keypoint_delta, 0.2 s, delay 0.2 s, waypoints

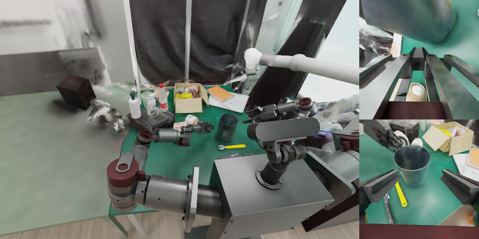R 428 797 849, -69 63 35, 42 -5 91, 83. L 228 909 869, 57 58 58, -13 76 -63, 0. Camera 1004, -1 69 72, 100 1 0

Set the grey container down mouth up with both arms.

R464495528504505508520515500 L499500499
